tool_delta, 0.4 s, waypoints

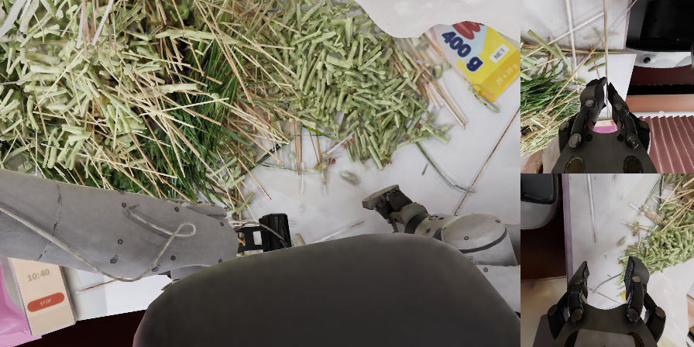R 193 950 92, -30 90 30, -38 -41 83, 66. L -72 970 22, 0 100 -2, 15 -2 -99, 1. Camera 1033, 0 99 17, 100 0 0

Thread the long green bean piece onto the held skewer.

R488506481500500501499 L449517500500500499499
